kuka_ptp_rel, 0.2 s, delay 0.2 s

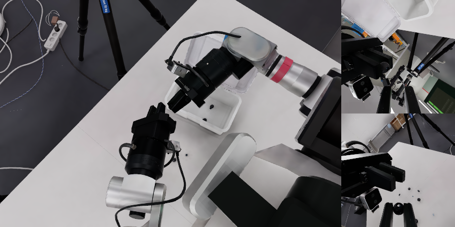R joints -8 -37 -6 -99 71 -75 42, 290 -172 273, 20 93 -31, 70 -35 -61, 14. L joints -29 21 -45 -114 -158 -33 51, 318 -130 296, 47 -82 -33, 56 57 -60, 18. Camera 151 19 940, 19 -24 -95, -78 -62 0

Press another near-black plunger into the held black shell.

R: GRIP(0.0)
L: PTP_REL {A1 -0.03, A2 0.74, A3 0.13, A4 -0.22, A5 0.55, A6 0.29, A7 0.01}
L: GRIP(17.3)
